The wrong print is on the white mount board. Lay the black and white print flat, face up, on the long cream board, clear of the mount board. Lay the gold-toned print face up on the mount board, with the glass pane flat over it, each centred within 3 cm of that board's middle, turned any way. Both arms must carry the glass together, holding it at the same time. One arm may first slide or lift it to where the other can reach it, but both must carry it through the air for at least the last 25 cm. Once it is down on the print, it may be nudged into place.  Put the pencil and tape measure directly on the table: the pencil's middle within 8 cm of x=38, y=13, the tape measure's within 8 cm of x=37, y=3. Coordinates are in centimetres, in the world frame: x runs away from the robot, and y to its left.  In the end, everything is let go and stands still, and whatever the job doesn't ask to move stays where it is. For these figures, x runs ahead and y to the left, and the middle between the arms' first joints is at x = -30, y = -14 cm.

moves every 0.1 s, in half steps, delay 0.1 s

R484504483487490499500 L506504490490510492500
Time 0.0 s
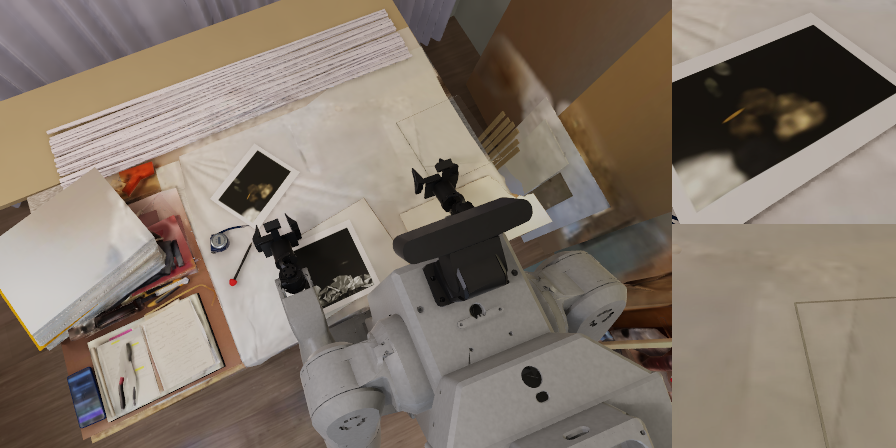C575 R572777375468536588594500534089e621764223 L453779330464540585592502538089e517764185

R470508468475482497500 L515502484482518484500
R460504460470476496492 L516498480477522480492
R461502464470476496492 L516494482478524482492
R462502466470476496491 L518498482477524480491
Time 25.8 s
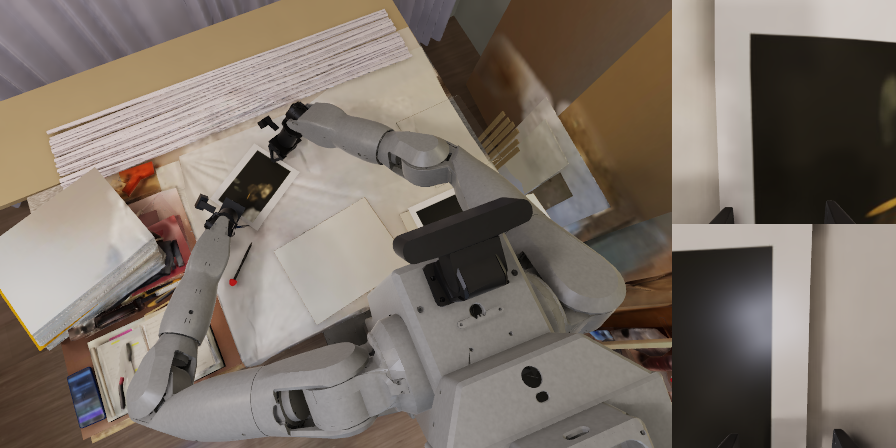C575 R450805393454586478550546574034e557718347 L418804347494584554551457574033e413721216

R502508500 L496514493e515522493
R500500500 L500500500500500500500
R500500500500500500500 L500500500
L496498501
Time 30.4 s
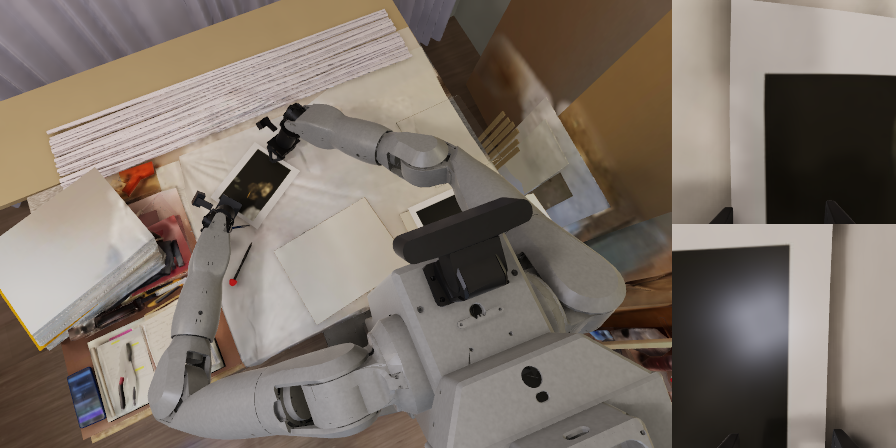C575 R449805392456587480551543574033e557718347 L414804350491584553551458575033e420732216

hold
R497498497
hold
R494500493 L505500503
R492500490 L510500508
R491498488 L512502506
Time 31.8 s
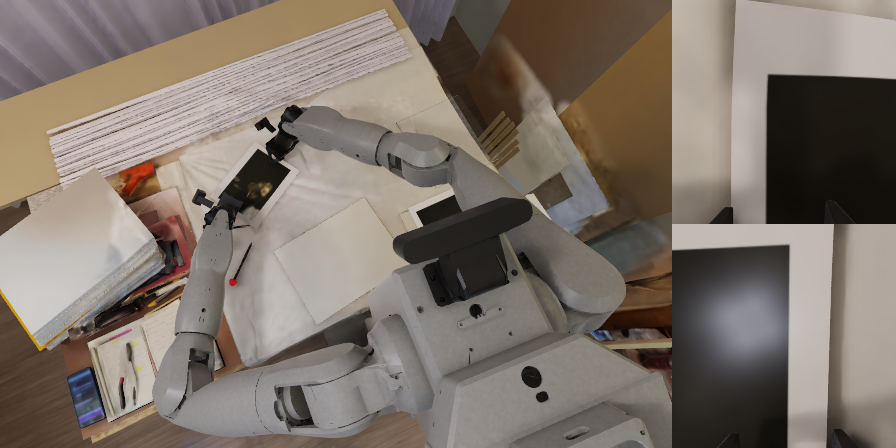C575 R449805392459590484553538576033e557719347 L414805350488586550551462577033e421734217

R472480459490498508500 L533482517507504494500
R472466459490496508500 L531468518507504492500
R473450461488496509500 L531454518508504492500
R469436464488496509500 L527444519509504494500
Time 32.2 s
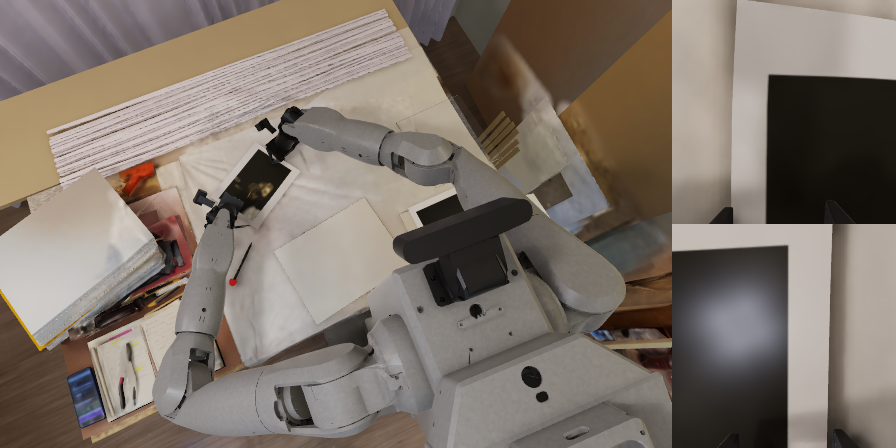C575 R449804392459590486554536576034e560719348 L415804350487587548550464578033e421733217

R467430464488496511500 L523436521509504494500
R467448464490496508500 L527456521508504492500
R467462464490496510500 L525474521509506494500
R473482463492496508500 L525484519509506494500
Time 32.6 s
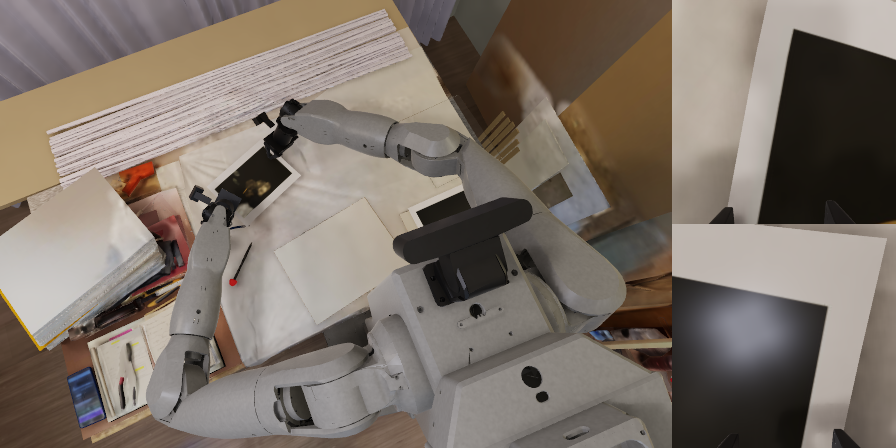C575 R447795390456588482553541574034e562715352 L416795351489585551550461577033e419731217

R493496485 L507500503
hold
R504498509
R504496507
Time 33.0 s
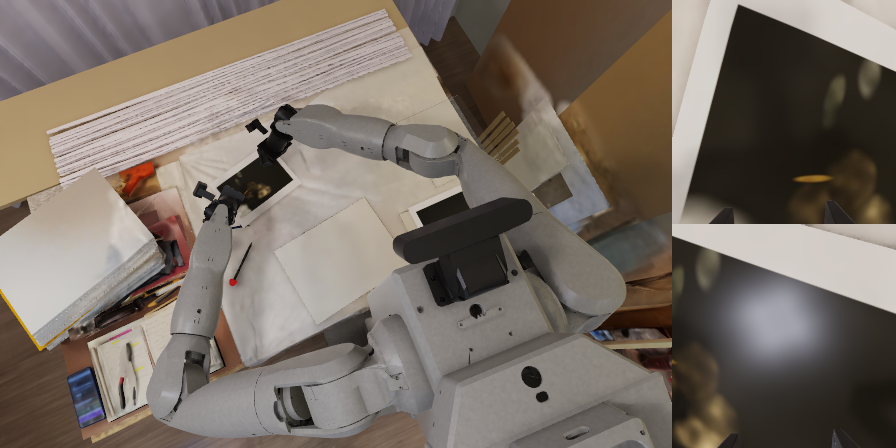C575 R444794384455587479550544575034e561715351 L419794353491584553551458575033e419731217

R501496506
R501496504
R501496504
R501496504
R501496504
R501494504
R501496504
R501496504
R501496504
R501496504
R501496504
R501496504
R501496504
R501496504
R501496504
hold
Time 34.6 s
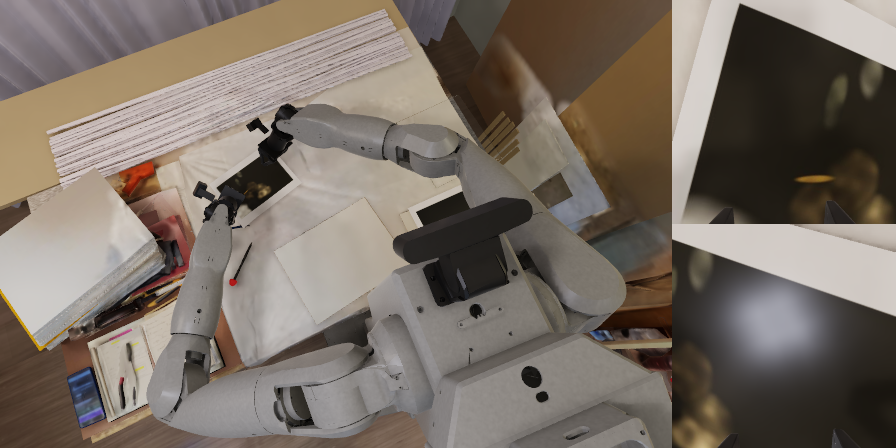C575 R444795385455587479550544575034e562715351 L419794353492584553551458575033e419731217

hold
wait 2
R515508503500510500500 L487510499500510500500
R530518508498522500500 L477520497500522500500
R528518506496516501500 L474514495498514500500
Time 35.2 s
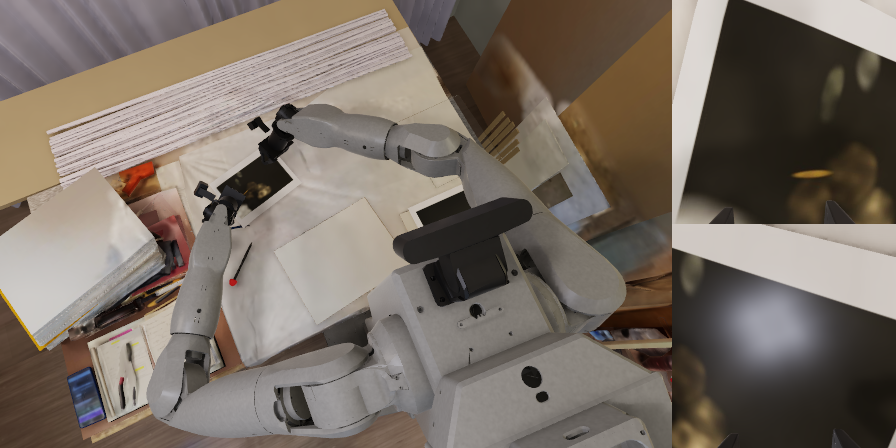C575 R445794386454587482554543573034e564716352 L420796353496584554555457572033e419731217

R532528505498514498500 L466508495498510502500
R526520508500516500500e535506511 L473506500500516502500
R518512500497516505500e536502513 L476506501500516500500
R515506503500508500500 L477506497498508502500
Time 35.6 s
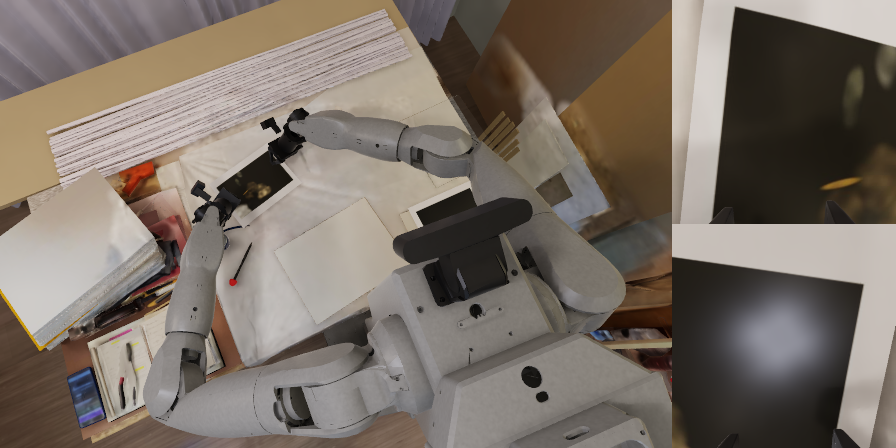C575 R451799387452586486562545564034e571720353 L416799353502585553562457565033e418729218

R512504508502506500500 L484502500500506502500
R512506506500508500500 L485502499500508500500
R513508505500510500500 L485504499500510500500
R513508505498510502500 L479504498500508502500
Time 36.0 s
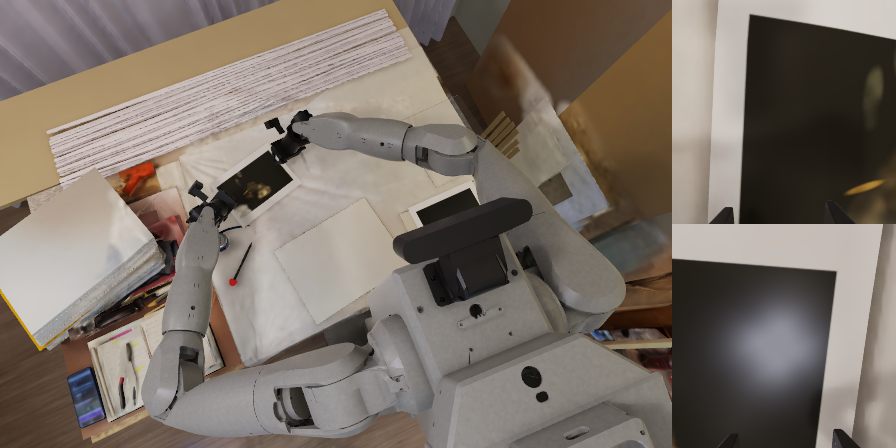C575 R453800388451587489565544562034e575720354 L414800352506585552566457562033e417729218

R515510501498508502500 L481504498500508502500
R513510501498508500500 L485504499500508500500
R509504502 L488500501
L490496500
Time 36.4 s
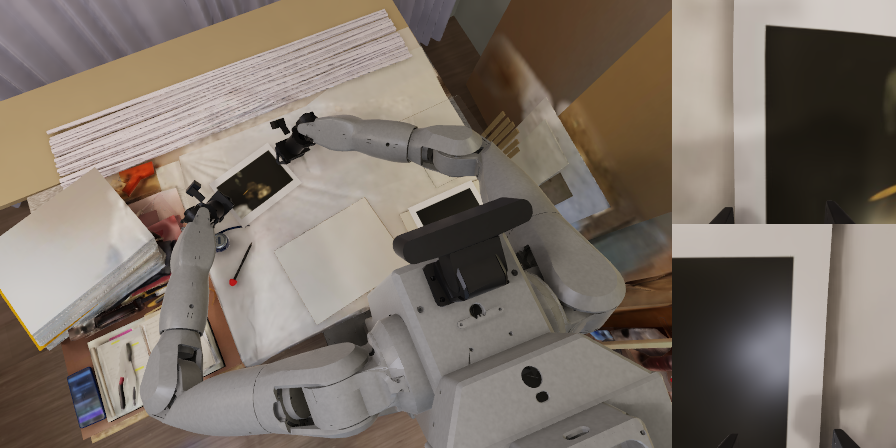C575 R456802389450586491568545558034e578722354 L412802352509585552569457558033e417728219

R496496499 L494494501
R496496499 L496496501
R496498499 L496496501
R498498500 L496496501
R496496501 L496496501
R498496500
R496496499
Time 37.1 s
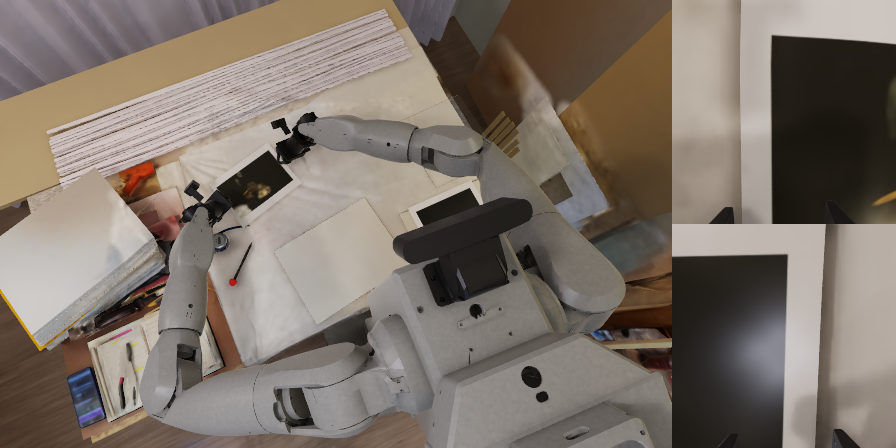C575 R456802389450586491568545557034e578722354 L411802352509585552570458558033e416728219

R496498499
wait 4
R498502498 L500504498
R498508498 L500510498
R498512498 L500512500
R500514498 L500516498
R497512495 L502514500
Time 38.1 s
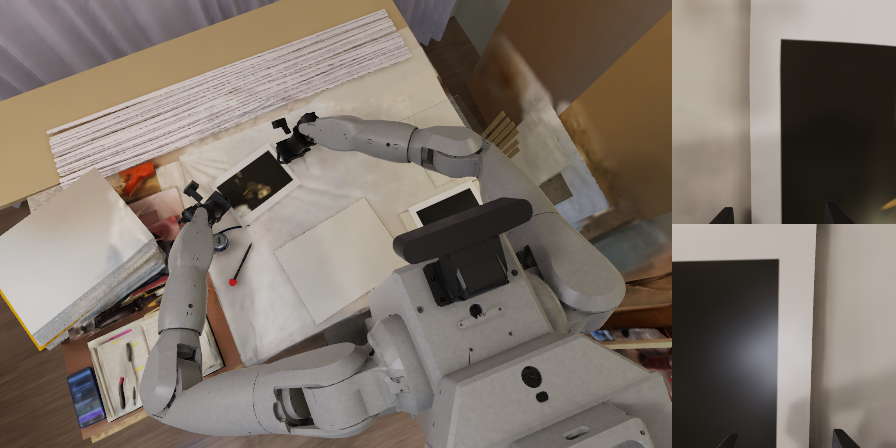C575 R456803390450586491569546557034e578722354 L410802352508585552570458558033e416728219

R497512497 L504514501
R500512498 L504514501
R504512499 L504512499
R504512499 L502510500
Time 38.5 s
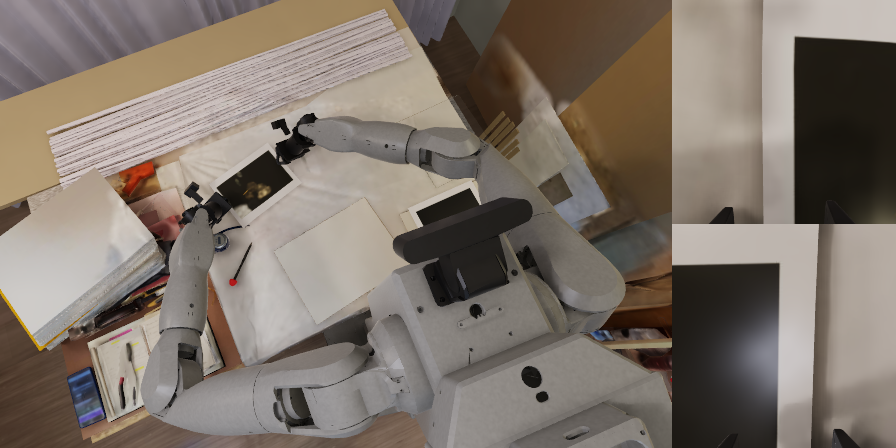C575 R455804390449586491568546556034e577723353 L410804351508585552570458558033e417728220

R504512499 L502510500e497494503
R504512499 L502512498e497494503
R500500500 L500500500
R500500500 L500500500
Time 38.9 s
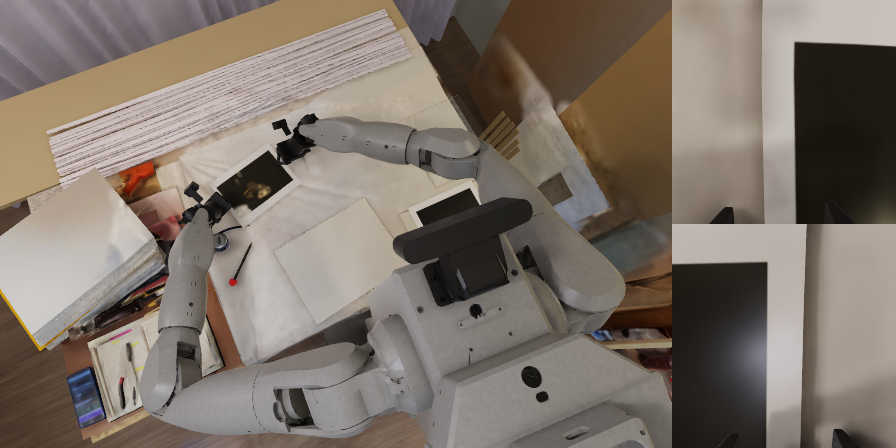C575 R456805390449586491568546556034e577723353 L409805352508585552571458557033e416727220

hold
L502504500
hold
R497502495 L505504503
R492502492 L509506504
R489502488 L510506506
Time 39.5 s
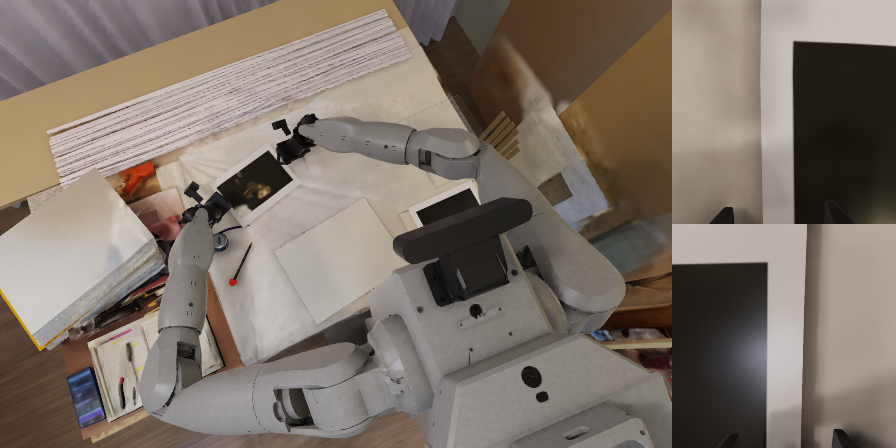C575 R455805390450586491568546557034e577723353 L409805352508585552570458557033e416727220

R489502488 L513506505
R490502490 L516506509
R492502492 L520506508
R493502489 L523506509
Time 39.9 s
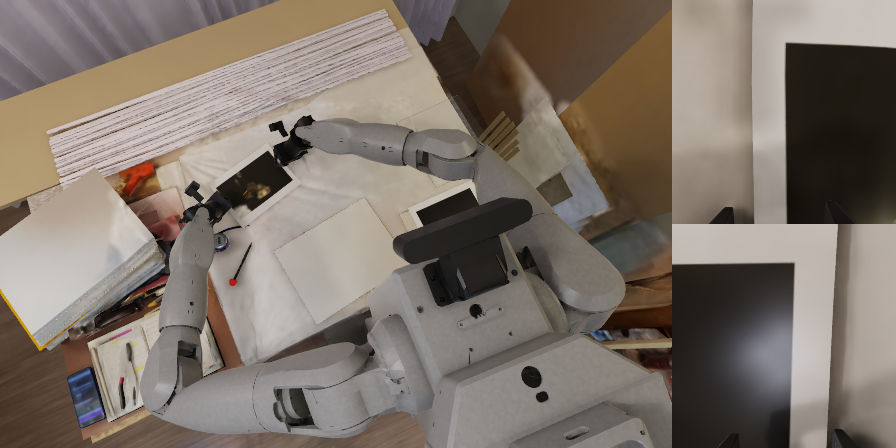C575 R453804388450586491568546557034e575723352 L410805352507585552570459558033e416728221

R493502487 L522506507
R493502487 L522506507
R489500486 L523506509
R486498485 L526506508
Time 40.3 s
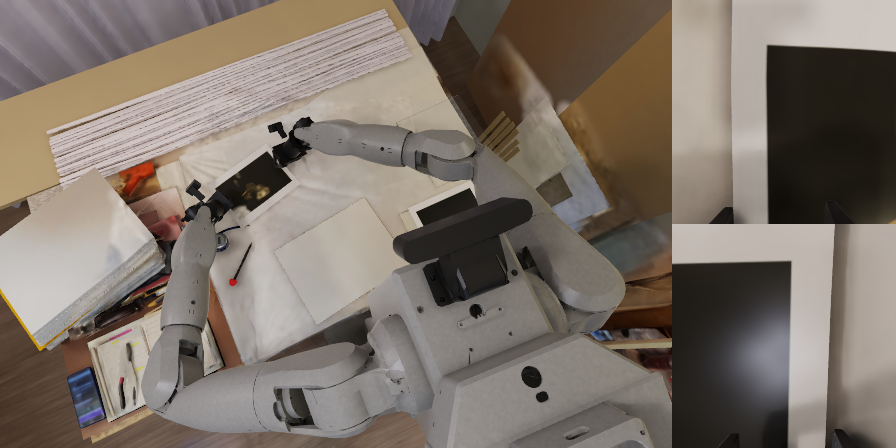C575 R453805388450586492569545557034e575723352 L410805353506586551570460559033e417728221

R485496481 L531504510
R482494475 L536502513
R479494470 L540502514503504495500
R479488472495498505500 L540496514503504495500
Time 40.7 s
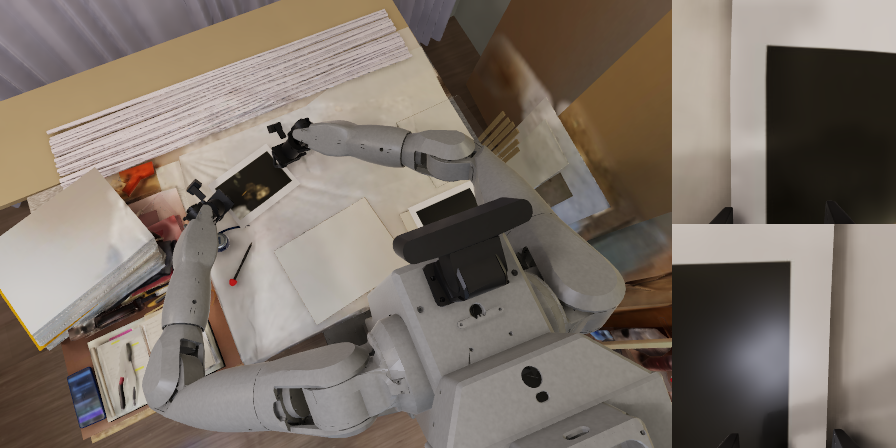C575 R453805388452588494570542557034e574723352 L410805353504586550571462560033e417729222

R481482471493498506500 L538490512505504493500
R482466473493498506500 L538476512504504491500
R480454474493498508500 L536462513504502491500
R476442475493498508500 L533450511505504493500
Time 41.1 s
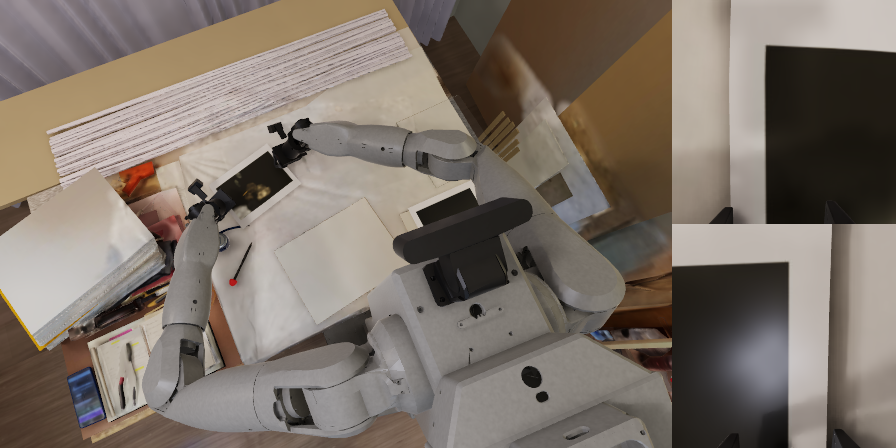C575 R454804387453588495571541557034e575723352 L411804353503587549571463560033e417728222

R476438475493496508500 L532442515507504492500
R474452475494496510500 L530460516506504490500
R476470475494496510500e500504498 L532480515506504490500
R478484474493496508500 L534492513506504490500
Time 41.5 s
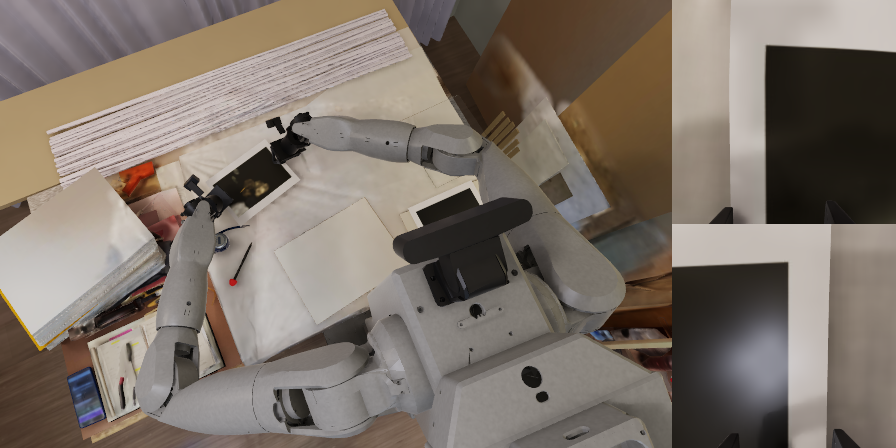C575 R453796388452588495571542557034e577721354 L411796353503587550571463560033e415726221

R482496467493496506500 L535496511506504490500
R482496467493496504500 L535496511506504490500
R481492469495496505500 L534494513506504490500
R479488472495496505500 L532494513505504493500
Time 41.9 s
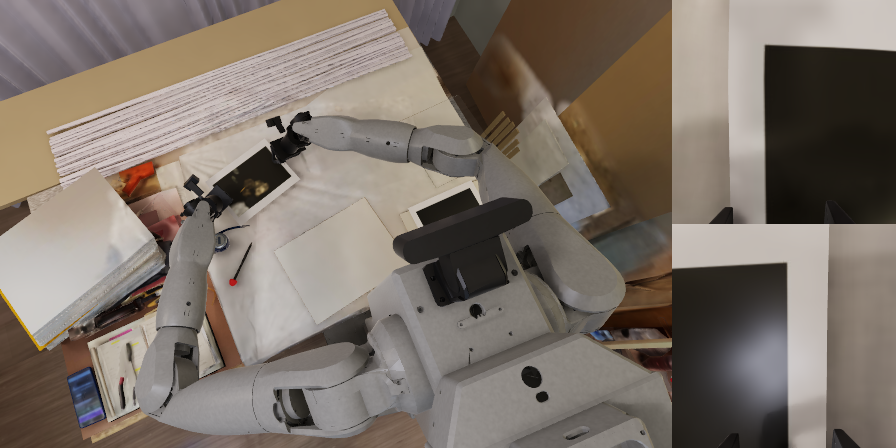C575 R453796388452588495571542556034e578722354 L411796353503587550571463560033e415726221

R479488472493496506500 L532494513505504493500
R479490472493496506500 L532494513505502493500
R477488470493496506500 L532492513504502491500
R493478450493498508500 L555484500506504490500
R509468430493498508500 L577474487507506492500
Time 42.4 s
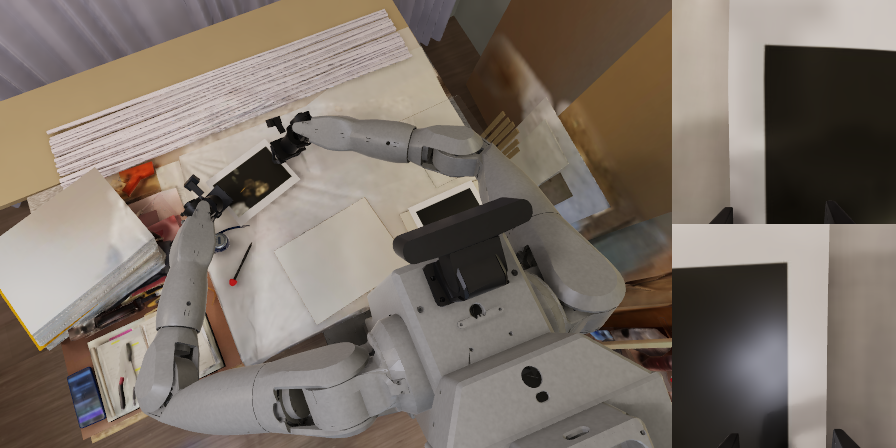C575 R454796387453588496572541557034e579722354 L412796353503587549571463560033e415725220

R527468418492498508500 L592472473506508490500
R533474417492498508500e572536492 L598476470506508488500
R516478427490498510500e550536487 L582482480506506488500
R518486422490498510500 L581486476506506488500
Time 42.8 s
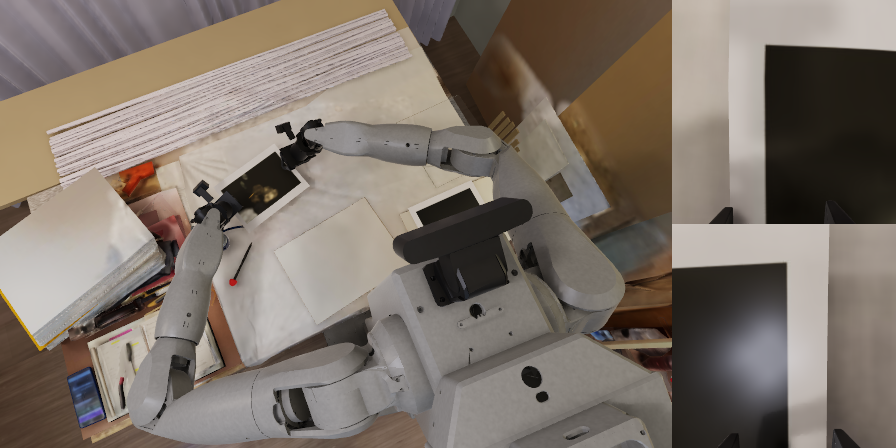C575 R462792380453588498573540556034e591725355 L420793346503587549573465559033e413722214

R529486418492496508500 L586484473508506488500e505498466
R534480415490496508500 L593482467508508488500e504496464
R535482416490498508500e561530480 L597488464505508487500
R536482414490498508500e560532476 L598492460503508487500
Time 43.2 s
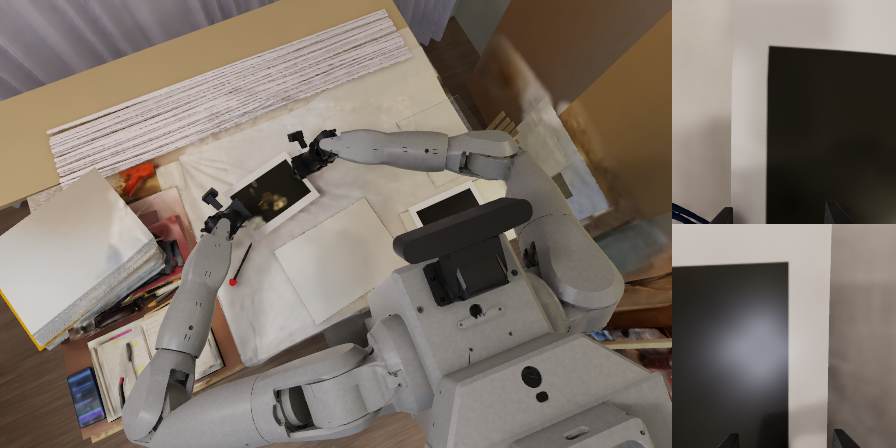C575 R472791372453588499574540554034e603729354 L429791339503587550573464558033e413719208

R534484413490498508500 L590486464506508488500
R536486414490496508500 L592486463506508488500
R537484416492496508500 L594486463506508488500
R537486418492498508500 L592486463506508488500
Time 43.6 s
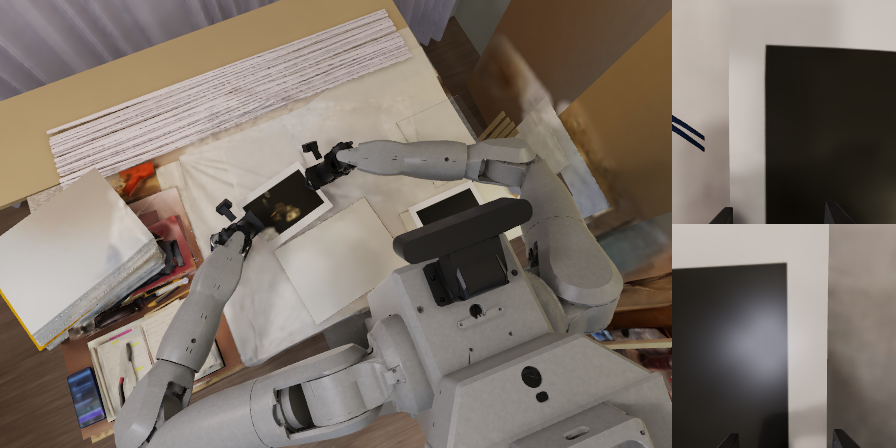C575 R483790363453588500575540553034e615732350 L439790331504587549575465557033e412714203

R537488416492498508500 L592488461506508488500
R538492414490496508500 L591490459506508488500e506496472
R539494416492496508500 L592490461506508488500e506498474
R539494418492498508500 L595494458505506487500
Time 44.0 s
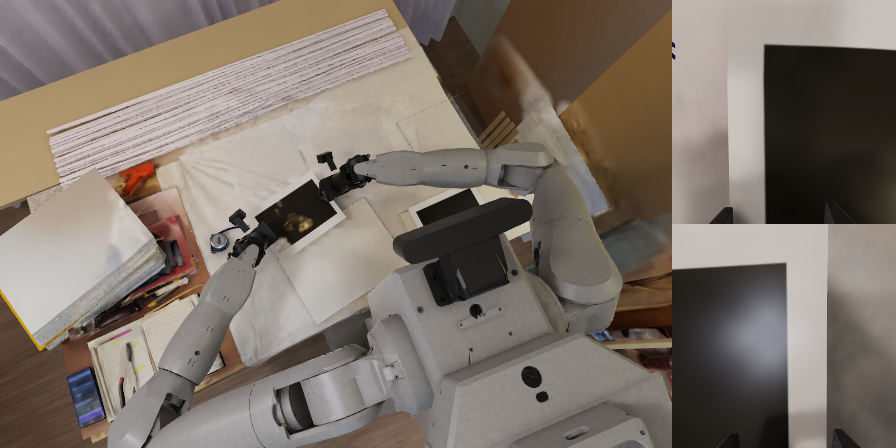C575 R493789354452588501576541551034e627733348 L449790323505587549576465554033e411711198

R541496415492498508500 L595496458503508487500
R539496416492498508500 L588492462506508488500
R539498418491496506500 L588492464506508488500
R541498415491496506500 L590492462506506488500
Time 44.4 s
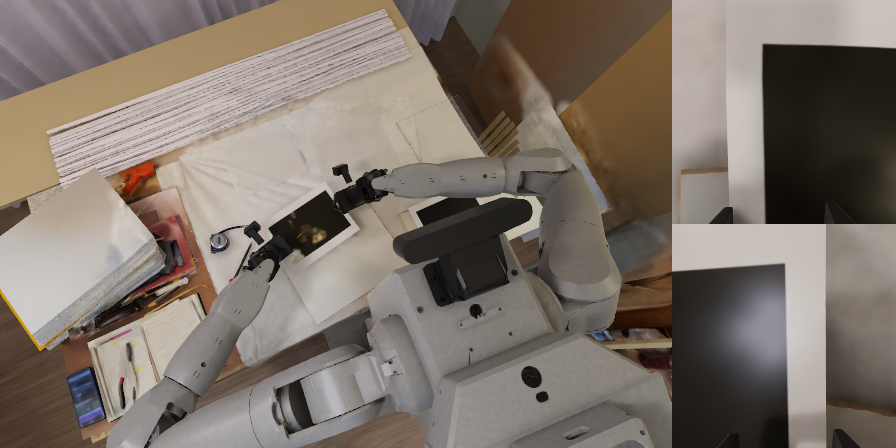C575 R504790344452588502577541549034e638733344 L460791314507587549577465553033e412709194

R539498419492498508500 L588492462506506488500
R541498419492498508500 L588492464506508488500
R541498417492498508500 L588492462506508488500
R537498420492498508500 L586492464506506488500
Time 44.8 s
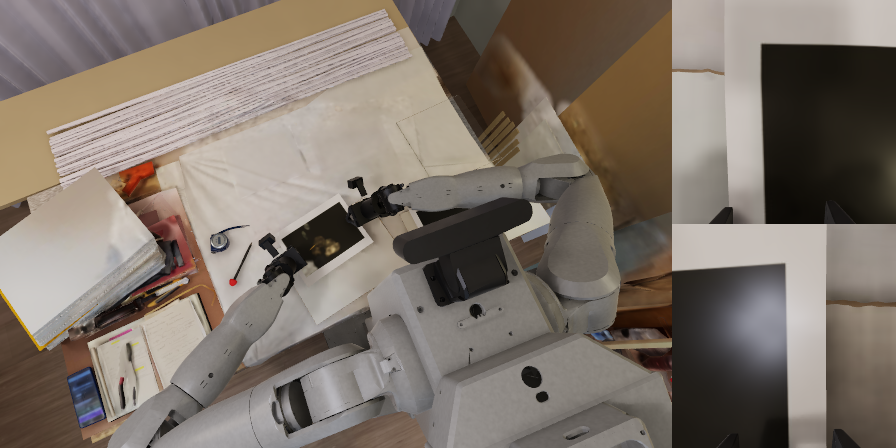C575 R515792335452588502578541548034e649732339 L470793305508587548579465551033e413709191

R537502420492498508500 L586496464506504488500
R540506421492498508500e545488480 L588500464505504487500
R523500438492496508500e527486492 L571496480505504487500
R511502450493496508500 L561498488508504488500
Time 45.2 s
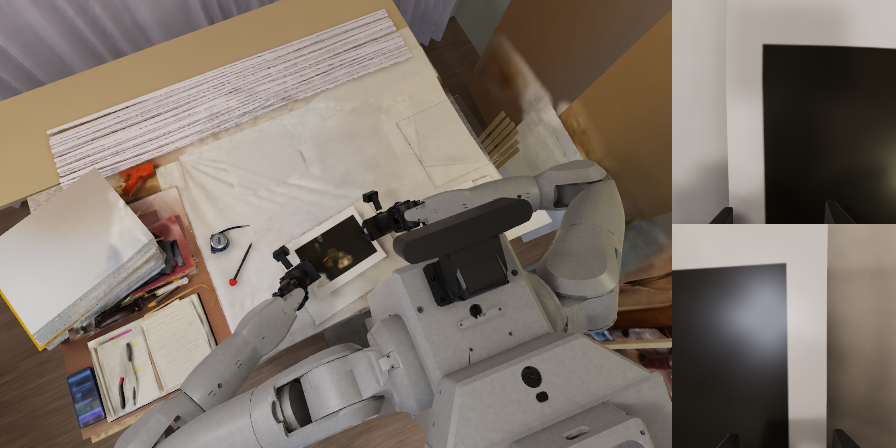C575 R526795324453588502579541546034e658730334 L480796296509588547579465550033e415711189

R501506459496496509500 L557506491508502490500
R496510462494496510500 L551510497506502488500
R491518461491496506500 L545512500503502487500
R484512473493496508500 L530506508506502488500
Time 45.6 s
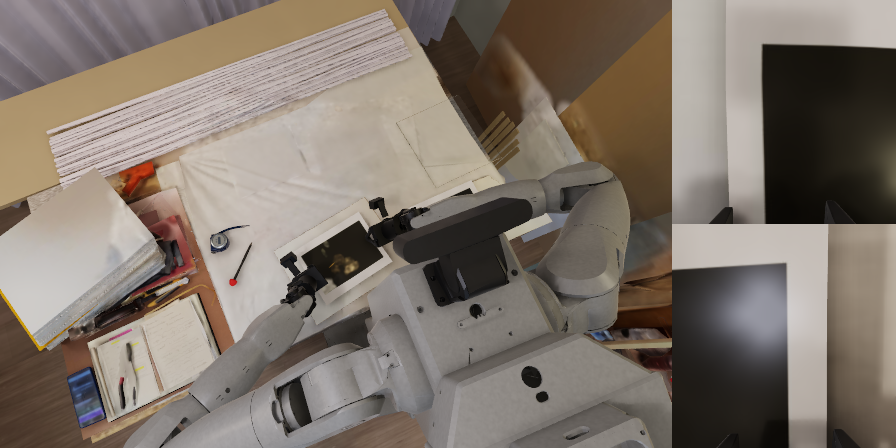C575 R530799322453588503579541546034e661729333 L484800293509587548579465550033e417713187

R484506481494496510500 L525504509508504488500
R493506487494496510500 L515506503508504488500
R500508492493496508500 L506506499506502490500
R513506501495496505500 L492504490503502493500
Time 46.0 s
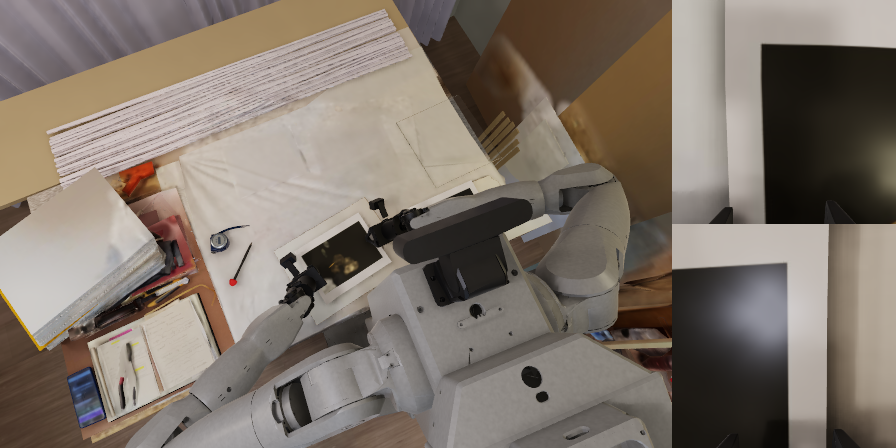C575 R529802322451587502577543546034e662730332 L484802294512586549579462548033e417713186

R523506511 L478504484
R525498513 L476498483
R526492515 L476490485
R521472510 L485472489
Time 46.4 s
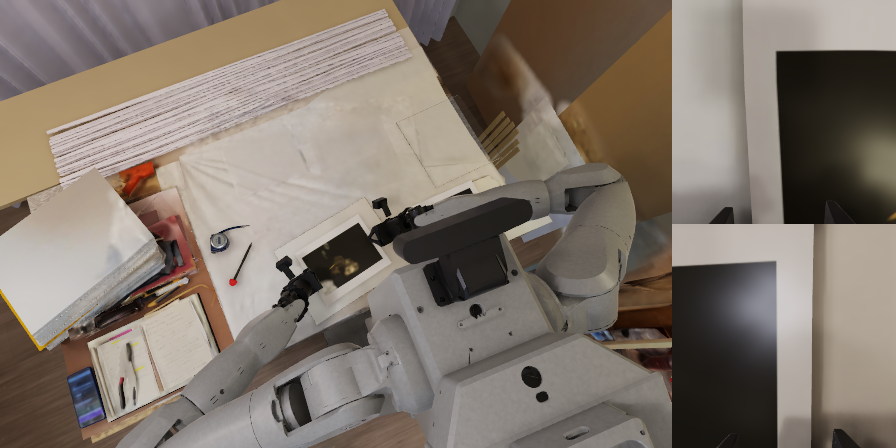C575 R532802323448586498575546546034e665727331 L481802292515585550578459546033e414707186

R514454507 L490456490
R508440508 L492444493
R505436513 L494444493
R504460507 L499466494
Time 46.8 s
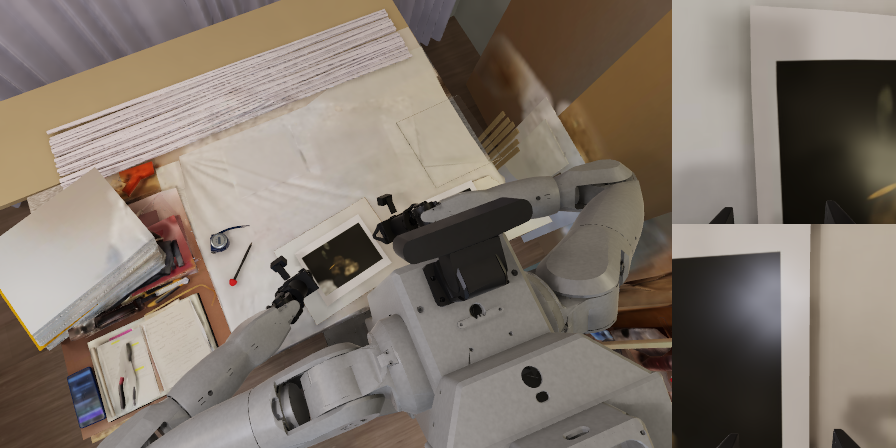C575 R535794323449586498576546546034e668724332 L479794291515585550578458546033e410698188

R503484505 L499488496
R503498503
L502504498
L501504496
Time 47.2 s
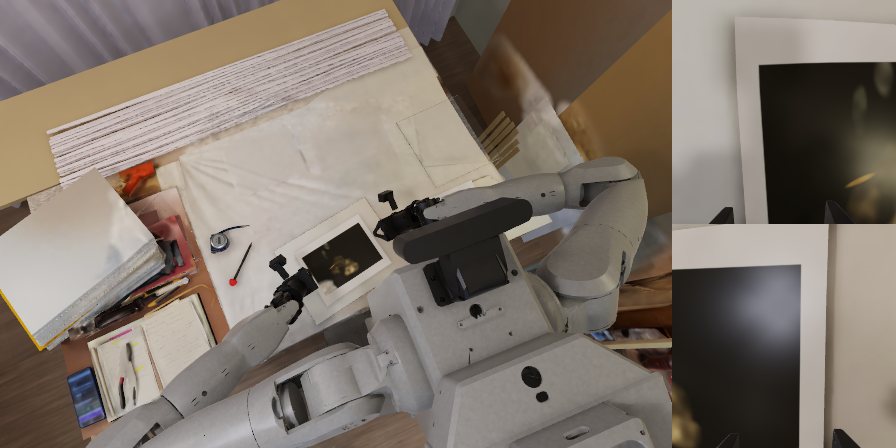C575 R535790324448585498575547547034e669721332 L479790291516585551579458545033e409695189

L502502498
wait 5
R519500520500502502500 L521502520502500498500
R538500541501502504500 L541500544501500496500
R556504559503504503500 L557496561502502491500
R543506544 L540492549505502493500
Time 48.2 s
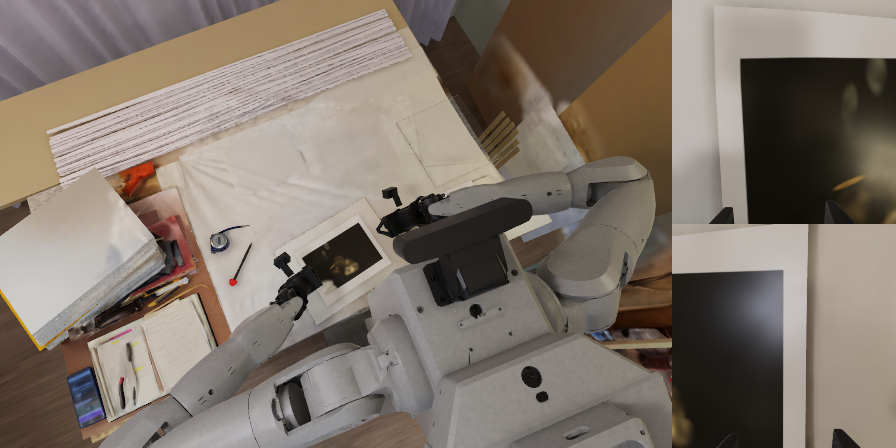C575 R539790328446584498574549546034e673718331 L484791294517585549578458547033e412703188

R537504539502504502500 L535494547
R536500541501504506500 L538498549500504498500
R547500553501504506500 L555496564501504494500
R543504544 L540488552505502493500
